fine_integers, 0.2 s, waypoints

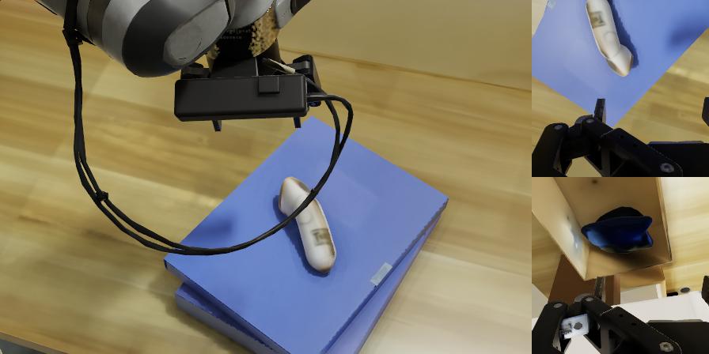R 347 -361 376, 45 2 -89, -1 100 1, 87. L 422 233 249, 15 -4 -99, -51 85 -11, 87. Camera -78 -110 954, 50 33 -80, 55 -83 0
34690,-36096,37560,-137,26763,202,8737,42221,23313,24944,-8092,28891,-1170,8738

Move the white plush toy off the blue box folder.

34690,-36096,37560,-137,26763,202,8737,42728,19538,20493,-10219,28983,-806,8738
